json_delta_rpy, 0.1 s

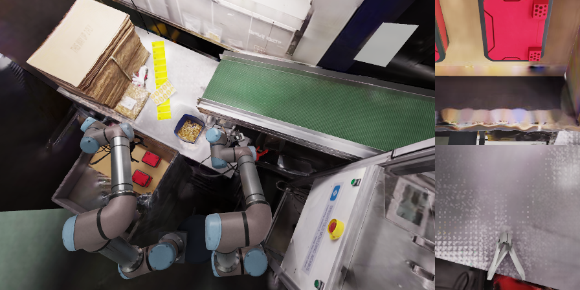R 574 -132 812, -3 -48 -88, 100 -6 0, 52. L 496 398 928, -30 -68 -67, 91 -41 0, 87. Camera 274 -37 2114, 24 2 -97, 6 -100 -1

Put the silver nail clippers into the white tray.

{"right": {"position": {"x": 0.3, "y": 0.3, "z": 0.1}, "rotation": {"roll": 0.0, "pitch": 0.0, "yaw": 0.2}, "grip": 0.60}}
